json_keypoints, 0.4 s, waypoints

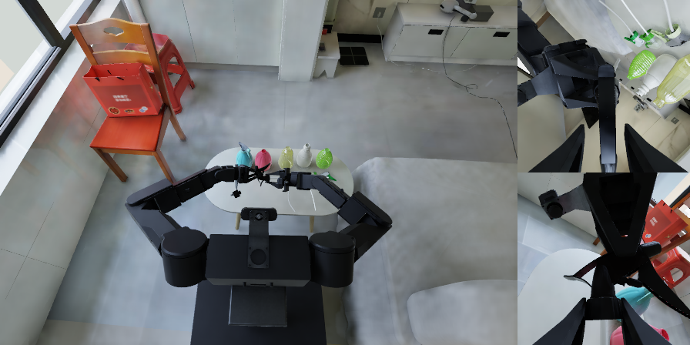R 412 -37 217, 22 94 -26, 83 -4 55, 30. L 418 10 247, 16 -95 -26, 65 30 -70, 36. Camera -168 -9 1261, 50 1 -86, 1 -100 -1
{"right": {"points": [386.1, -149.7, 248.9, 391.0, -35.9, 203.5, 433.0, -37.9, 231.2]}, "left": {"points": [399.4, 124.4, 278.4, 436.5, 18.5, 227.4, 400.2, 1.7, 266.9]}}

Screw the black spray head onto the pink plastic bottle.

{"right": {"points": [386.0, -149.7, 248.9, 397.2, -36.2, 207.7, 426.7, -37.5, 227.2]}, "left": {"points": [400.7, 121.5, 278.0, 426.3, 10.2, 239.6, 413.4, 4.2, 253.7]}}
